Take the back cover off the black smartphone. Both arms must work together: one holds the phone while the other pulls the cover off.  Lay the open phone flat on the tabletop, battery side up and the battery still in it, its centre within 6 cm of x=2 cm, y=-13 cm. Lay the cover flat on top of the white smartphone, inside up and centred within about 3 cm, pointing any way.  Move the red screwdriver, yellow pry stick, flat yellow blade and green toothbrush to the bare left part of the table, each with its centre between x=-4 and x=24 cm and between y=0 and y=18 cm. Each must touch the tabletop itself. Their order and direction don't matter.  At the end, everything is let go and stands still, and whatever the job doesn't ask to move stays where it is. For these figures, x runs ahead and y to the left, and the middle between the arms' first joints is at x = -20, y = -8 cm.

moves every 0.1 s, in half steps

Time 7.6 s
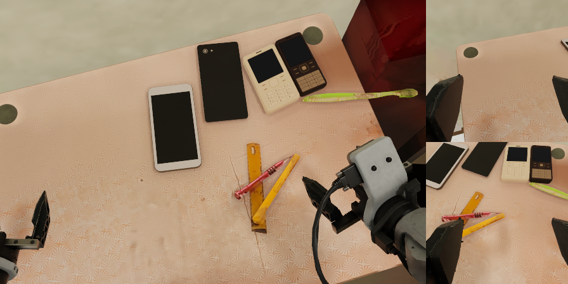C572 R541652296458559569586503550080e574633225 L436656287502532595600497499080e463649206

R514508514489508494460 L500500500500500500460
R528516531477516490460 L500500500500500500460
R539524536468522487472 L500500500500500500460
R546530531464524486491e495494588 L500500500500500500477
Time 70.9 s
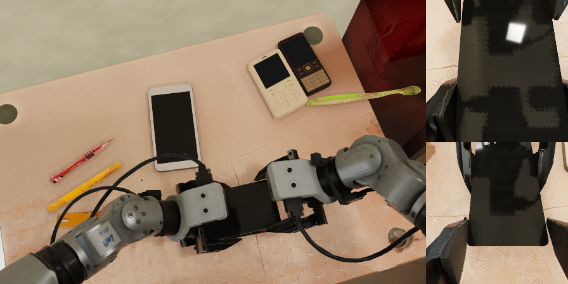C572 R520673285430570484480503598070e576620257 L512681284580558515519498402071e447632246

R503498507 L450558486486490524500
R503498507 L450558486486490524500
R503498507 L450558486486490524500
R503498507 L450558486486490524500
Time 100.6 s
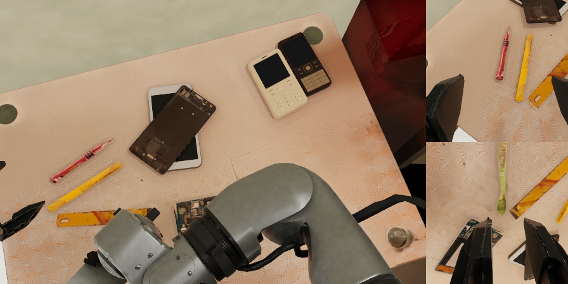C572 R477663269489599511428484568028e521616275 L438661291554559560576497435079e426611224

hold
hold
hold
hold
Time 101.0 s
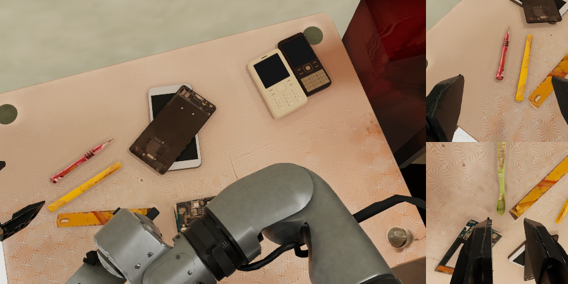C572 R476663269488599511428484568028e521616275 L438661291554559560576497435079e426611224

hold
hold
hold
hold
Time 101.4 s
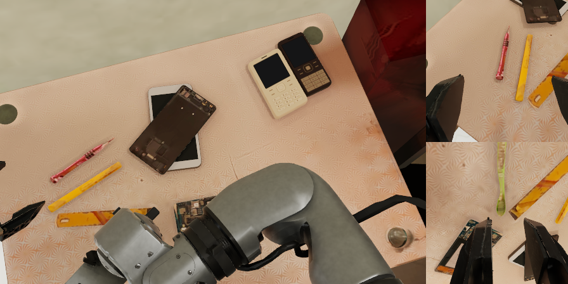C572 R476663269488599511428484568028e521616275 L438661291554559560576497435079e426611224

hold
hold
hold
hold
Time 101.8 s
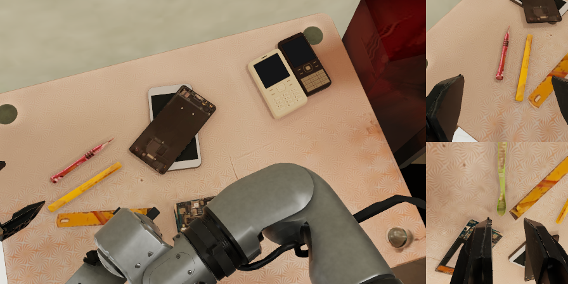C572 R476663269488599510428484568028e521616275 L438661291554559560576497435079e426611224

hold
hold
hold
hold
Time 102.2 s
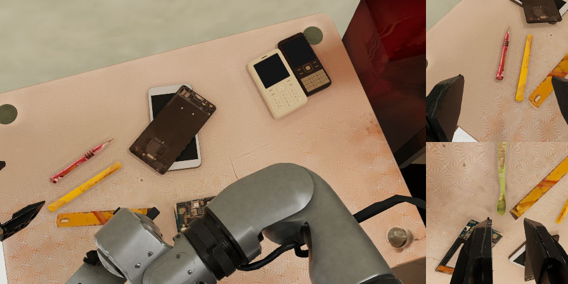C572 R476663269488599510428484568028e521616275 L438661291554559560576497435079e426611224

done
